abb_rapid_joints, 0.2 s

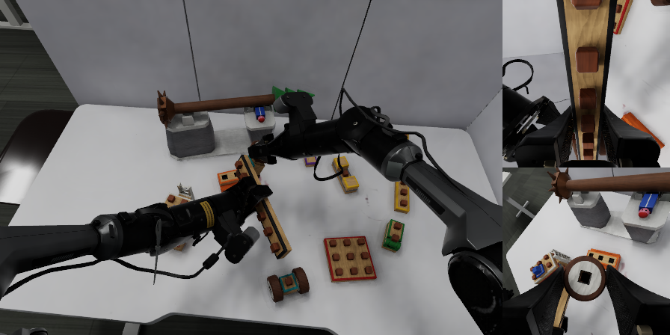R joints 27 113 -88 49 43 -38, 412 9 196, 28 71 -65, 62 -65 -44, 51. L joints -40 93 -41 19 -24 83, 317 5 161, 59 -67 -45, -22 40 -89, 31. Camera 13 -10 697, 57 6 -82, 11 -99 0
T_ROB_R: MoveAbsJ [26.7,113.4,-88.1,49.3,42.6,-37.6], vmax, fine, tool0;
T_ROB_R: g_MoveTo 51.0;
T_ROB_L: MoveAbsJ [-39.6,93.4,-40.8,19.4,-23.5,82.7], vmax, fine, tool0;
T_ROB_L: g_MoveTo 31.0;

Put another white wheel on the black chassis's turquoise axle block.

T_ROB_R: MoveAbsJ [26.7,113.6,-87.9,49.3,42.5,-37.2], vmax, fine, tool0;
T_ROB_R: g_MoveTo 10.5;
T_ROB_L: g_MoveTo 0.0;
